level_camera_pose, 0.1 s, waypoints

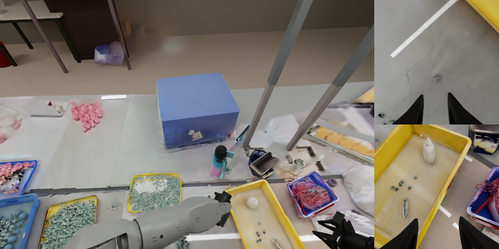R 485 794 149, -48 72 51, 73 0 68, 45. L 110 934 222, 0 100 3, 80 2 -60, 27. Base. Camera 995, -1 76 64, 100 2 0
R621698287452572551573500568045 L528734305500600503580502440027 B500500500

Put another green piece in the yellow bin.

L528736304500600503580502440028
